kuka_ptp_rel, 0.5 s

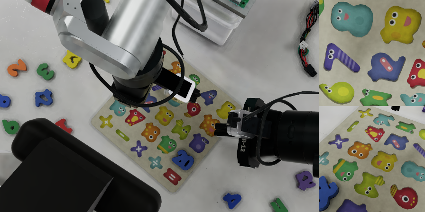R joints -60 -53 67 -70 46 -62 -23, 290 -98 66, -31 76 -57, 93 38 0, 0. L joints -82 47 -83 -104 -113 -69 -91, 284 88 66, -3 -3 -100, -99 -16 4, 48. Camera 148 -45 826, 15 10 -98, 54 -84 0

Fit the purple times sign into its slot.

L: PTP_REL {A1 5.49, A2 11.86, A3 4.26, A4 -2.99, A5 -0.29, A6 1.55, A7 -18.44}
L: GRIP(47.9)
